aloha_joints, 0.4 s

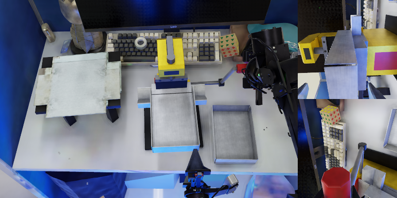R joints 12 118 141 -71 6 98, 514 -219 303, 64 1 -77, -77 -1 -64, 24. L joints -69 121 61 66 -67 98, 323 -69 174, 100 -2 1, 1 1 -100, 65. Camera 3 3 1011, 52 5 -85, -2 -100 -7
[-1.211, 2.113, 1.062, 1.159, -1.171, 1.703, 0.74, 0.202, 2.065, 2.455, -1.241, 0.102, 1.710, 0.27]

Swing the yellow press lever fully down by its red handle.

[-1.157, 1.910, 0.724, 1.272, -1.143, 1.674, 0.74, 0.208, 2.066, 2.375, -1.556, 0.044, 1.743, 0.00]
